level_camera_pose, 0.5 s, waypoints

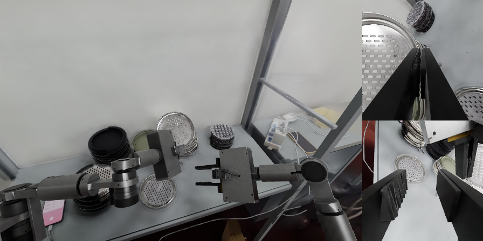R 62 483 328, -81 51 31, 0 -52 85, 38. L -2 481 441, 42 59 69, 25 66 -71, 2. Base. Camera 643, 0 62 79, 100 0 0
R515621332419551531500448585038 L499620360542559569525566429002 B500500500

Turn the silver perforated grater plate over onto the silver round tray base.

R518614338410535524514471595044 L494623354551537578508588453000
